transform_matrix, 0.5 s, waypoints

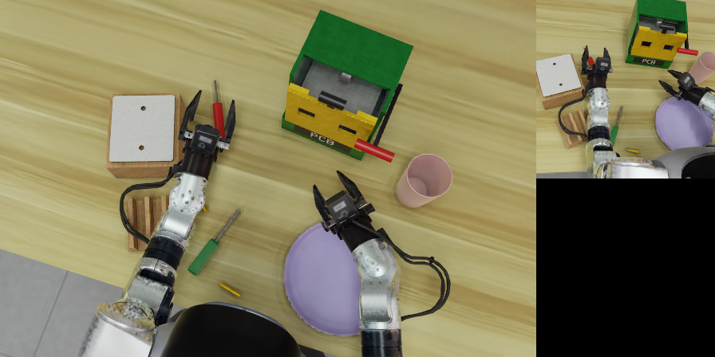R 326 -42 86, 70 63 -34, -71 65 -28, 40. L 398 182 107, 99 6 9, -8 98 20, 53. Camera 73 -18 978, 25 8 -97, 31 -95 0
right matrix: -0.046 -0.712 0.701 0.326 -0.435 0.646 0.628 -0.042 -0.899 -0.276 -0.339 0.086; gripper: 0.040
left matrix: 0.072 -0.076 0.995 0.398 0.209 0.976 0.060 0.182 -0.975 0.203 0.086 0.107; gripper: 0.053

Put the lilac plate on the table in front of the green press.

right matrix: 0.297 -0.529 0.795 0.322 -0.750 0.386 0.537 -0.086 -0.591 -0.756 -0.282 0.133; gripper: 0.034
left matrix: 0.254 0.371 0.893 0.335 0.447 0.774 -0.449 0.126 -0.858 0.513 0.031 0.096; gripper: 0.024
